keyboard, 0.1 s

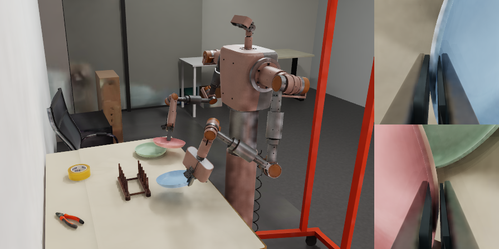R -113 844 2053, -11 72 -68, -13 67 73, 4. L 11 806 1443, -28 92 28, -63 -40 67, 4. Camera 908, 0 34 94, 100 0 0

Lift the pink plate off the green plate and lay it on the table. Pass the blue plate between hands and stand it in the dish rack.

R> d5 r2 s28 i1 l2 x4 L> a8 r13 w11 k2 e2 l2 x4
